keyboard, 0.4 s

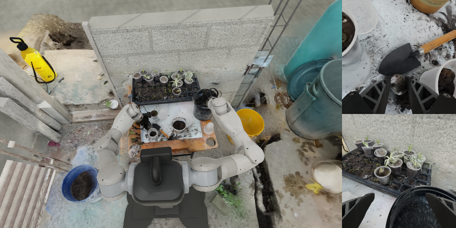R 178 1059 738, -41 54 74, 87 -1 49, 82. L -175 1299 617, 46 89 -5, 32 -21 -92, 21. Camera 1328, -1 87 49, 100 1 0

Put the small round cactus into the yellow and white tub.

L> r20 x3
